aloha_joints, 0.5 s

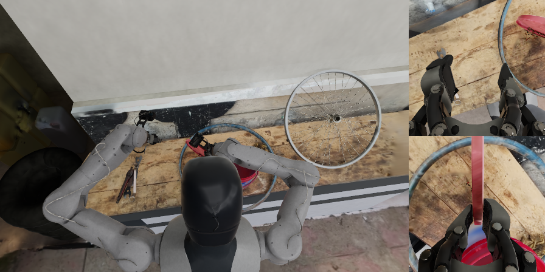R joints 7 -57 12 -109 -15 21 72, 459 -3 187, 48 37 -79, 78 -60 19, 13. L joints -43 -29 14 -104 -15 28 -71, 483 250 278, 48 -13 -87, -25 -97 0, 60. Camera -117 0 1199, 55 1 -83, -3 -100 -3
[-0.754, -0.505, 0.241, -1.823, -0.270, 0.481, -1.247, 0.50, 0.123, -0.993, 0.214, -1.908, -0.264, 0.369, 1.262, 0.11]

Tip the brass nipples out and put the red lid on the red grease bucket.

[-0.805, -0.512, 0.302, -1.823, -0.302, 0.474, -1.222, 0.50, 0.254, -0.876, -0.006, -2.283, -0.638, 0.190, 1.129, 0.00]
